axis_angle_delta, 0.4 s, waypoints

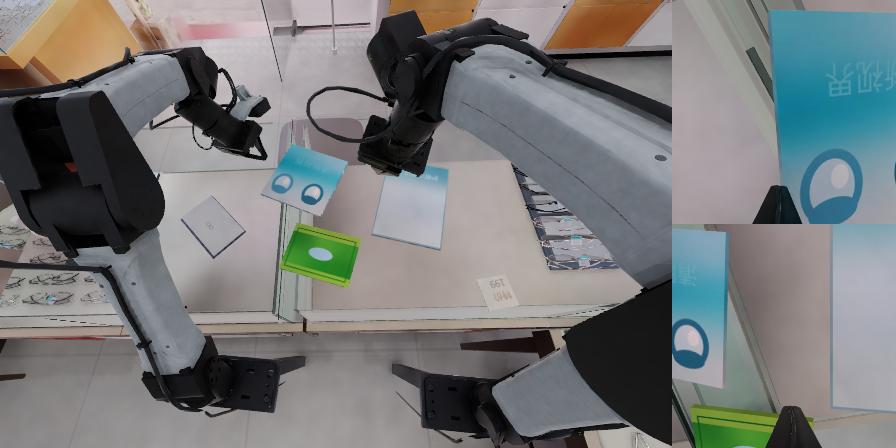R 368 -37 146, 23 18 -96, -21 -95 -23, 0. L 459 226 59, 15 -39 -91, -37 -87 32, 0. Camera 67 3 541, 42 7 -90, 8 -100 -4

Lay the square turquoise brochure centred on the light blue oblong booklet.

right position: 2.9 7.3 -7.1; rotation: 0.72 0.58 -0.38 9.0
left position: 0.9 -0.4 -1.8; rotation: -0.46 -0.67 -0.58 3.4
